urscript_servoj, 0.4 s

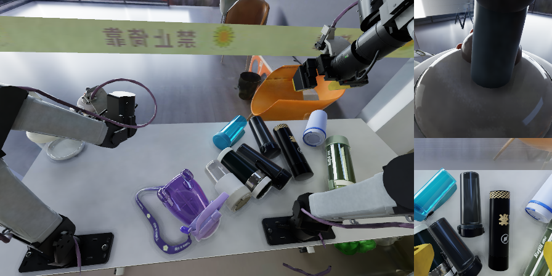R joints -12 77 97 -83 -6 -12, 279 -350 298, 47 1 -88, 3 -100 0, 94. L joints -23 99 41 30 -68 -27, 394 306 136, 67 72 -17, 73 -68 2, 81. Camera -95 -5 542, 64 -10 -76, -10 -99 5
servoj([-0.2045, 1.3484, 1.6964, -1.4403, -0.1073, -0.2115]) # right
rq_move(0) # right
servoj([-0.4093, 1.7233, 0.7192, 0.5227, -1.1921, -0.4750]) # left
rq_move(36) # left

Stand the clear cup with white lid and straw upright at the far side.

servoj([-0.4016, 1.7526, 0.7328, 0.3856, -1.1164, -0.6061]) # left
rq_move(146) # left
